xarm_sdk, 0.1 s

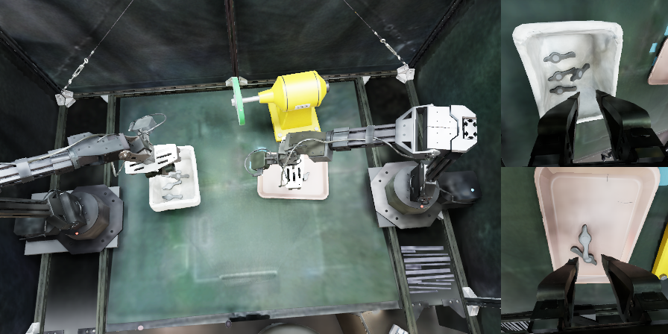R 84 -147 58, -2 -10 -99, 100 -4 -2, 32. L 99 212 121, 5 -28 -96, 10 -95 28, 21. Camera -221 -6 1044, 32 -1 -95, -7 -100 -1
right.set_servo_cartesian([84.4, -146.7, 57.8, -178.9, 5.9, 88.0])
right.set_gripper_position(445)
left.set_servo_cartesian([99.3, 211.9, 120.8, 163.5, -0.8, 6.3])
left.set_gripper_position(294)

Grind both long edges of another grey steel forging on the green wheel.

right.set_servo_cartesian([82.3, -139.4, 54.0, -179.0, 6.2, 88.1])
right.set_gripper_position(459)
left.set_servo_cartesian([91.7, 210.1, 125.7, 164.8, 0.1, 5.0])
left.set_gripper_position(324)
